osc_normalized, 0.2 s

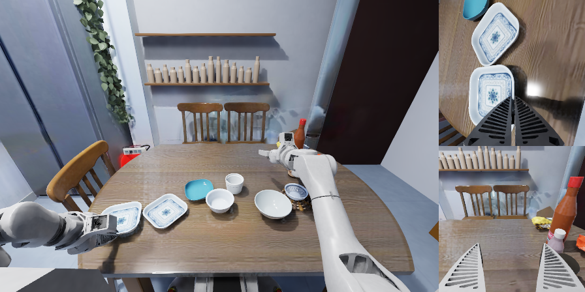R 518 -238 155, 91 -1 -42, -2 -100 -1, 119. L 153 389 37, 54 -4 -84, -82 -23 -52, 2. Base. Camera -242 24 592, 88 0 -47, 0 -100 0

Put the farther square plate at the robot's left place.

[0.000, 0.000, 0.000, 0.000, 0.000, 0.000, -0.99, -0.012, 0.007, -0.031, 0.000, 0.000, 0.000, 1.00, 0.000, 0.000, 0.000]
